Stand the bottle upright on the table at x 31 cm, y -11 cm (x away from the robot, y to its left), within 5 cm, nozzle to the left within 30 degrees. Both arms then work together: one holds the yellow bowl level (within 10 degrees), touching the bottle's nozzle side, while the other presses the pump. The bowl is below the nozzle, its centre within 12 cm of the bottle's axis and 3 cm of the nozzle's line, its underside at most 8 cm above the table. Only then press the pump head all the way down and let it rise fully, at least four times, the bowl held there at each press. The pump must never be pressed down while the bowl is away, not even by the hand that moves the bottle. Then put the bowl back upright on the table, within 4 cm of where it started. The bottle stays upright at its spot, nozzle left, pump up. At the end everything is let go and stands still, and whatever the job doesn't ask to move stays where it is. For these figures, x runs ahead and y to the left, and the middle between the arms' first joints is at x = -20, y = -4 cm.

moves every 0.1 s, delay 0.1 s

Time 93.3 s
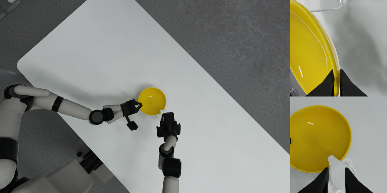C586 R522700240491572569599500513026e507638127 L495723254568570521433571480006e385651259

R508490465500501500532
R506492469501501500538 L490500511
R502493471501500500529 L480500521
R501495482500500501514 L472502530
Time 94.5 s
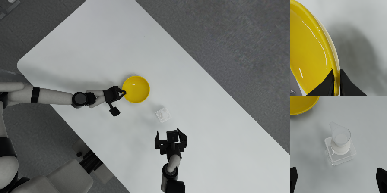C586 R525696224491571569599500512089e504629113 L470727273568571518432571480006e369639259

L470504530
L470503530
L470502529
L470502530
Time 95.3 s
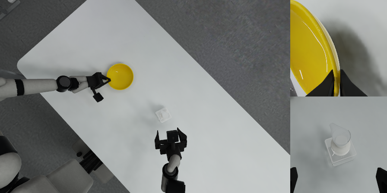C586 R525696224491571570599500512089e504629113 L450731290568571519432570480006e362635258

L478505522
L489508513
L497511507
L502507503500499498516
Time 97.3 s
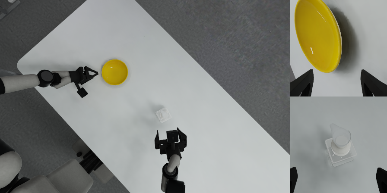C586 R525695224491571570599500513089e504629113 L433724295567571521432571479058e356624254

L496492499
L498493499
L499492498
L499493497
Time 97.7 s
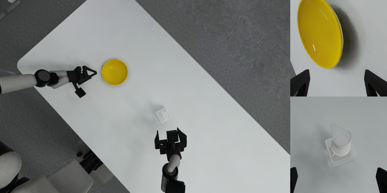C586 R525695224491571570599500513089e504629113 L431721295567571521432570479062e355621253

L498493498
L499494498
L500495499
L501497499
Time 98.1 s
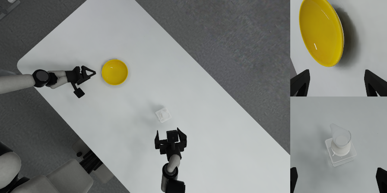C586 R525695224491571570599500513089e504629113 L430720294567571521432570479062e354620253

L501497498
L501497499
L501497499
hold
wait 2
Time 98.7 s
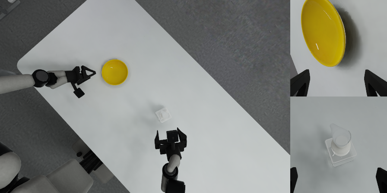C586 R525695224491571570599500513089e504629113 L431719294568570521433571479062e354620252

hold
hold
hold
hold
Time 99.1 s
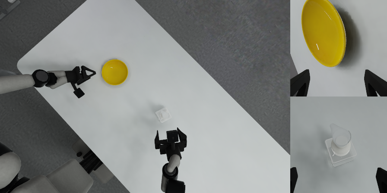C586 R525695224491571570599500513089e504629113 L431719294568570521433571479062e354620252

hold
hold
hold
hold
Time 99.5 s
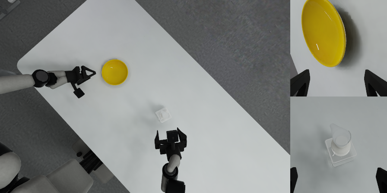C586 R525695224491571570599500513089e504629113 L431719294568570521433571479062e354620252

hold
hold
hold
hold
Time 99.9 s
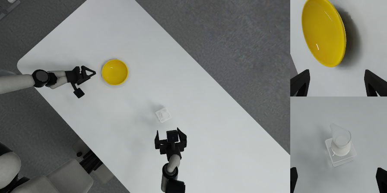C586 R525695224491571570599500513089e504629113 L431719294568570521433571479062e354620252

done
